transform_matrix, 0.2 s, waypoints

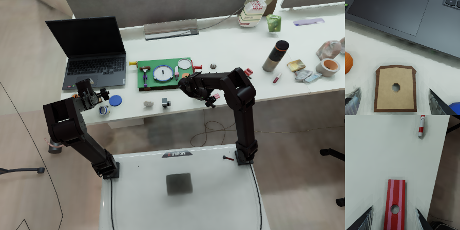R 336 -218 28, 26 -66 -70, -93 -36 0, 49. L 391 410 32, 61 21 -76, 33 -94 1, 83. Camera -198 31 886, 46 -3 -89, -10 -100 -2
right matrix: 0.258 -0.931 0.257 0.336 -0.656 -0.364 -0.661 -0.218 0.710 0.002 -0.705 0.028; gripper: 0.049
left matrix: 0.719 0.334 0.610 0.391 0.258 -0.943 0.212 0.410 0.646 0.006 -0.764 0.032; gripper: 0.083

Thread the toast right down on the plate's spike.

right matrix: 0.258 -0.932 0.256 0.336 -0.657 -0.363 -0.661 -0.218 0.708 0.002 -0.706 0.028
left matrix: 0.718 0.335 0.610 0.393 0.258 -0.942 0.213 0.412 0.647 0.005 -0.763 0.026; gripper: 0.084
